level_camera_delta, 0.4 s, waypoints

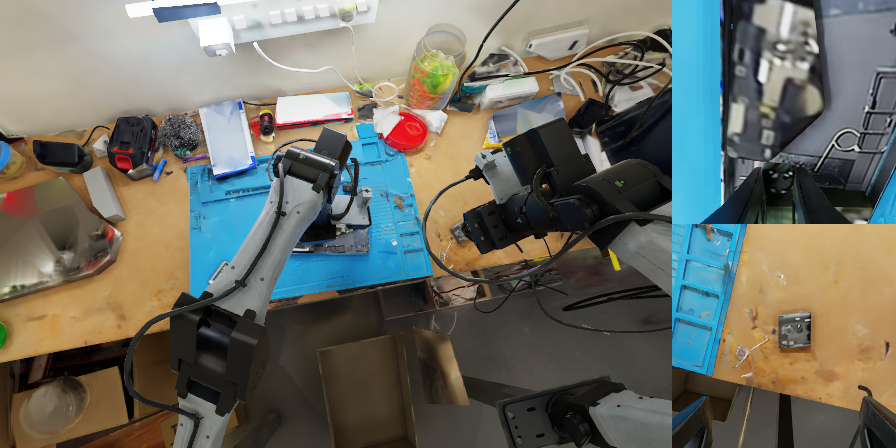R 249 575 199, -11 97 23, 91 0 42, 76. L -39 692 225, -2 100 1, 14 2 -99, 17. Camera 712, 0 95 32, 100 0 0

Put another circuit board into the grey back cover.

R499559520500501500474 L500483502500500500510
